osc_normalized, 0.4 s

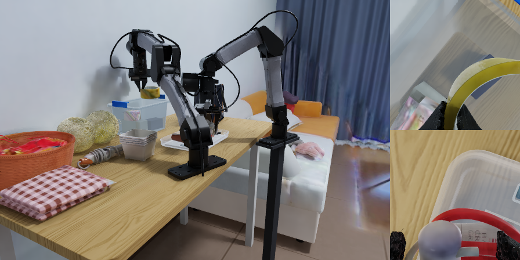R 134 67 71, -16 16 -97, 79 61 -3, 69. L 517 114 193, 33 -20 -92, -53 -85 -1, 10. Camera -598 780 349, 72 -64 -26, -67 -75 0

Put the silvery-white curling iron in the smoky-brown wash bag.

[-0.002, 0.003, -0.001, 0.000, 0.000, 0.000, -0.48, 0.000, 0.000, 0.000, 0.000, 0.000, 0.000, 1.00]
